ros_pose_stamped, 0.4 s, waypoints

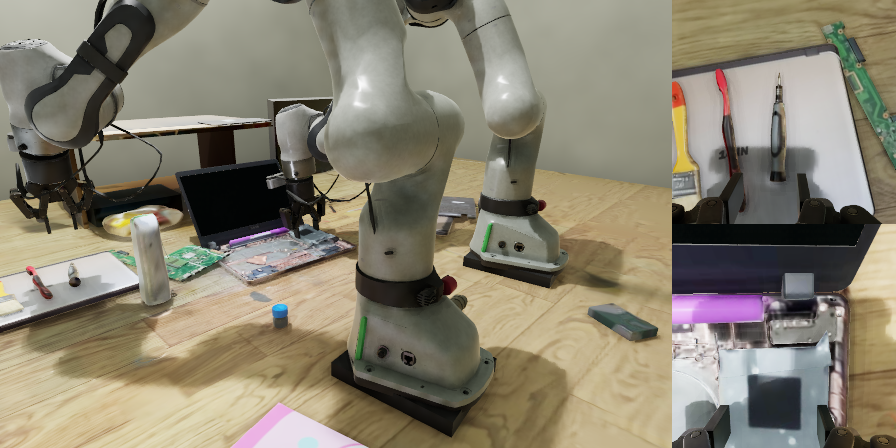R 484 -80 19, -3 -14 -99, -21 -97 14, 63. L 662 468 157, 29 -10 -95, -31 -95 0, 42. Camera -290 772 437, 58 -74 -32, -79 -62 0
right_pose: {position: {x: 0.4836, y: -0.0802, z: 0.0190}, orientation: {x: 0.992, y: -0.107, z: -0.008, w: 0.069}}
right_gripper: {position: 0.0628}
left_pose: {position: {x: 0.6618, y: 0.4684, z: 0.1566}, orientation: {x: 0.976, y: -0.157, z: 0.151, w: 0.027}}
left_gripper: {position: 0.0421}

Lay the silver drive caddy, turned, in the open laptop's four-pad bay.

right_pose: {position: {x: 0.4826, y: -0.0813, z: 0.0183}, orientation: {x: 0.992, y: -0.107, z: -0.006, w: 0.070}}
right_gripper: {position: 0.0278}
left_pose: {position: {x: 0.6629, y: 0.4684, z: 0.1562}, orientation: {x: 0.974, y: -0.161, z: 0.154, w: 0.028}}
left_gripper: {position: 0.0423}
